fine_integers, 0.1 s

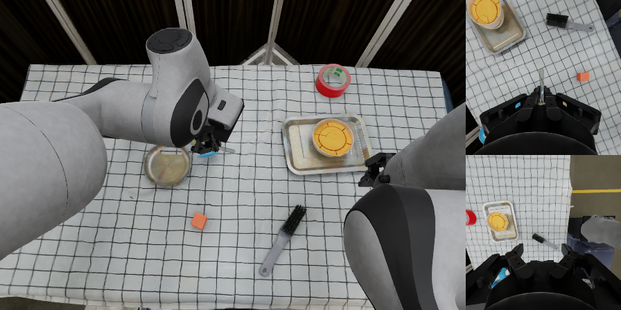R 331 -256 308, -2 -2 -100, -100 0 2, 85. L 514 27 149, -8 -17 -98, -93 38 1, 8. Camera 220 -20 827, 37 0 -93, 3 -100 1
33076,-25574,30759,22023,-22055,27,8494,51370,2723,14877,16614,-24711,1398,776

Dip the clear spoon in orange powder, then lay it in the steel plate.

33071,-25575,30754,22022,-22053,26,8493,50545,6574,14717,16879,-25535,688,24
